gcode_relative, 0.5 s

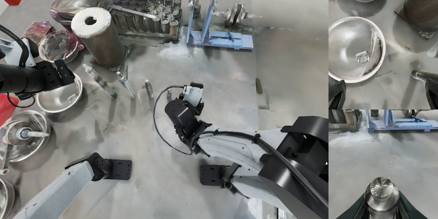R 309 -90 71, 92 -17 -36, -17 -98 4, 33. L 271 358 200, 48 23 -85, 42 -91 -1, 97. Camera 77 -5 540, 31 4 -95, 5 -100 -2

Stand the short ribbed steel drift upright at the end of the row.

T1 G91 G1 X-1.5 Y-0.6 Z-27.1 A-0.4 B0.2 C0.3 S0.0
T2 G91 G1 X0.0 Y0.0 Z0.0 A0.0 B0.0 C0.0 S97.7
